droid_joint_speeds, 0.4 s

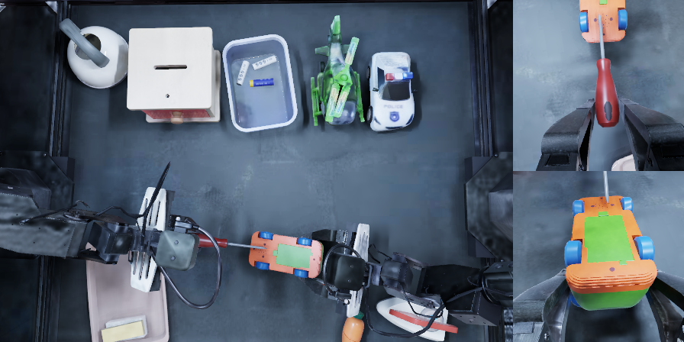R joints 29 12 53 55 -39 -25, -91 -72 47, 14 82 -56, 99 -17 0, 60. L joints -10 -10 50 10 14 -12, -60 117 100, -8 -57 -82, -99 14 1, 23. Camera -11 -10 749, 11 4 -99, 1 -100 -4

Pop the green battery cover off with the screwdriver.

[0.00, 0.00, 0.00, 0.00, 0.00, 0.00, 0.71, 0.00, 0.00, 0.00, 0.00, 0.00, 0.00, 1.00]
